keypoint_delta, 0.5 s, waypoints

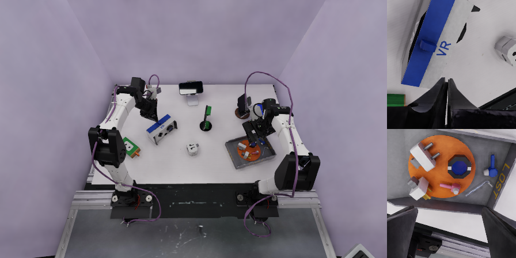R 325 809 442, -9 97 24, 90 -2 43, 78. L -191 787 541, 40 88 26, 90 -32 -31, 0. Camera 951, 0 85 52, 100 0 0

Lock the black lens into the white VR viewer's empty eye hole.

R481523541581512421512504463
